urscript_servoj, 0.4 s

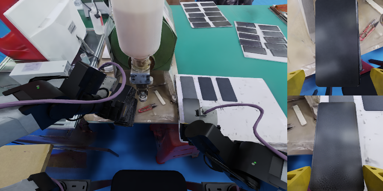R joints 51 59 29 -29 35 43, 219 -187 98, 71 -4 -71, -4 -100 2, 71. L joints -34 77 57 -41 -5 -12, 281 142 149, 46 -19 -87, -35 -94 3, 91. Camera 58 5 561, 54 2 -84, 2 -100 -1
servoj([0.8959, 1.0382, 0.5065, -0.5129, 0.6094, 0.7564]) # right
rq_move(64) # right
servoj([-0.5857, 1.3402, 1.0017, -0.7193, -0.0920, -0.2103]) # left
rq_move(10) # left

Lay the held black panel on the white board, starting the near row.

servoj([0.7959, 1.0087, 0.4136, -0.4023, 0.5325, 0.6447]) # right
rq_move(82) # right
servoj([-0.5906, 1.3457, 0.9501, -0.6581, -0.0949, -0.2139]) # left
rq_move(9) # left
